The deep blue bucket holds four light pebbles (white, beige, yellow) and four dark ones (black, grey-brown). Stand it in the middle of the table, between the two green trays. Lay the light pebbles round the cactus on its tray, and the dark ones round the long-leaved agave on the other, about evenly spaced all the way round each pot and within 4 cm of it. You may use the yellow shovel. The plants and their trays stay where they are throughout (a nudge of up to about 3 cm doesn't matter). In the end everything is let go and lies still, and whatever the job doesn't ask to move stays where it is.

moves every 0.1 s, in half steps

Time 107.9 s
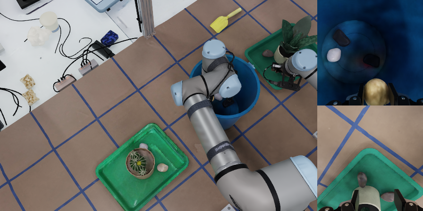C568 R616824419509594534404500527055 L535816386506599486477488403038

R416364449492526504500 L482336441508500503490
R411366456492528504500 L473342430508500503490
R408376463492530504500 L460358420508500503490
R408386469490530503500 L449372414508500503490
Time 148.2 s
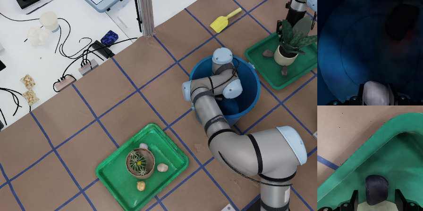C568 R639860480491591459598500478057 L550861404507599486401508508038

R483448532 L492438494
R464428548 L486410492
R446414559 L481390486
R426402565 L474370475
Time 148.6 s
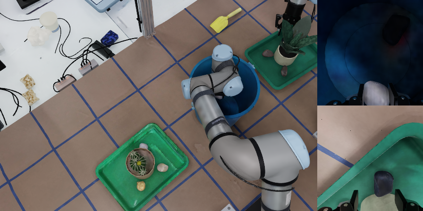C568 R635853486491591459598500478057 L549852403507599486401508508038

R411394569 L468356469
R399386562 L462348461
R392380554501502498500 L456344455503500502490
R387376538 L453344450
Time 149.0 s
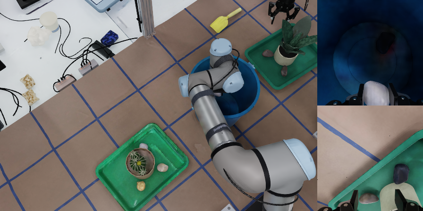C568 R624840493491591459598500478057 L545835399507599486401508508038

R384372525502504497500 L451344446506500502490
R388370503502504497500 L448346443506500502490
R391368486504504495500 L447346440506500502490
R397368461505504496500 L443348440505500504490
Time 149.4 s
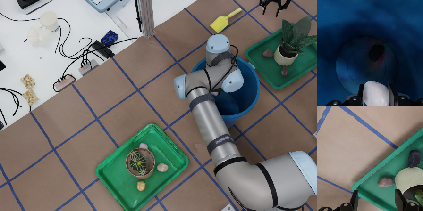C568 R610825495492591460597498477057 L539817392507599488401508508038

R403368443506504495500 L441350438505500504490
R412370427508506493500 L432356437505500504490
R419372417508508493500 L424362435506500505490
R438398426508506493500 L431388446506500502490
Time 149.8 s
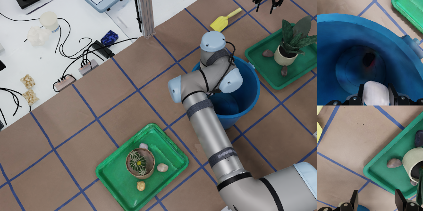C568 R599810487493592462597496474057 L531800385505599489401506508038

R456422439506506495500 L441414456
R469444454505504496500 L454436468
R480460467504504498500 L464452475
R486468472 L470462480503500502490
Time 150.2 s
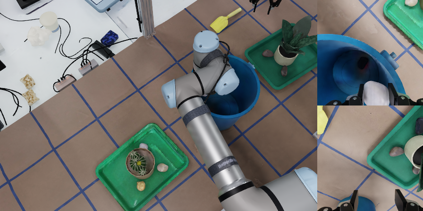C568 R594803481494593464596495472057 L525792380505599491400506508038

R490476477504502498500 L475468484
R490478480 L478472486
R494482485 L483476490
R494484488 L484478491
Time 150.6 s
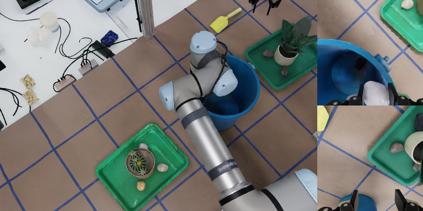C568 R593801478494594465596495471057 L522789379505600492400505508038

R496486489 L484480491
R497486490501502498500 L484482491
R497488490 L486482492
R497488490 L486482492
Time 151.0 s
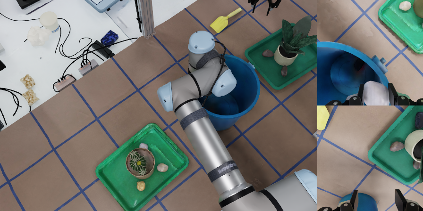C568 R592800477494594466596495471057 L521788378504600492400505508038

R499488492 L488484493
R499488492502500497500 L488484493
R499488492 L489486494
R500490493 L489486494
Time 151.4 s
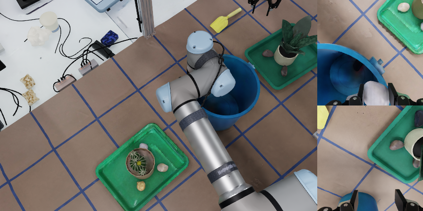C568 R592799476495594466595494471057 L519787377504600492400505508038

R499490494 L491486496
R499490494 L491486496
R499490494 L494488495
R499490494 L494488495
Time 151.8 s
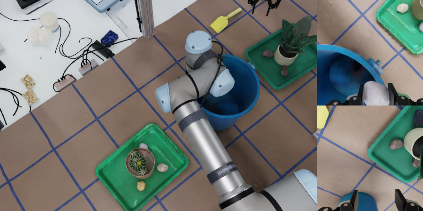C568 R591799476496594466595494471057 L518786377504600492400505508038

R501490496503502500500 L494488495
R501490496 L494488495
R501492496 L492488497
R500494497 L492488497
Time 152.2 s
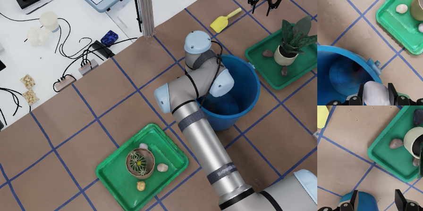C568 R591798475495594467595494470057 L518785376504600492400505508038

R498494496 L492490497
R498494496 L494490495
R498494496 L494490495
R500496497 L495490496
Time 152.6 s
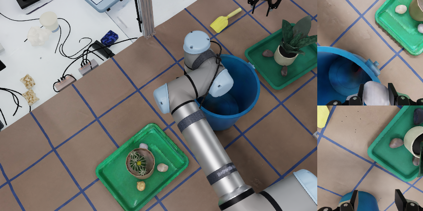C568 R591797475495594467595494470057 L517785376504600492400505508038

R501496498 L497490498
L497492498
L498492499
L498492499
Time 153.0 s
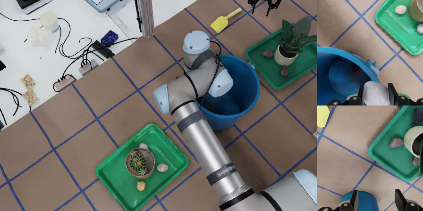C568 R591797474495594467595494470057 L517784376504600492400505508038

L498494499
L500496500
hold
hold
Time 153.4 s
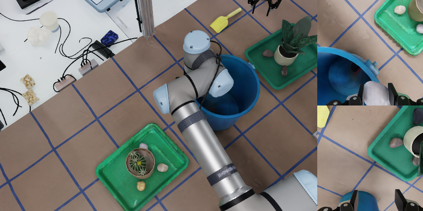C568 R591797474496594467595494470057 L517783375504600492400505508038

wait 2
R496500489500500500493 L491506498
R490498480500500500493 L482510497
R484496468501502498493 L472514494502502501490
R479494462 L466520492
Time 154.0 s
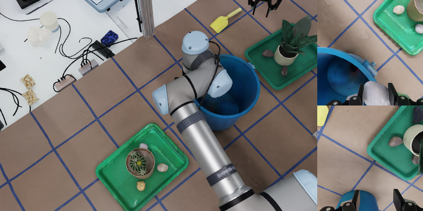C568 R591797473496594467595494470053 L515784375504600492400505508038

R477494458 L463522490501504498490
R477494458 L463522490
R477494458504502498500 L461522488501506498490
R475492456 L461522488501508498490
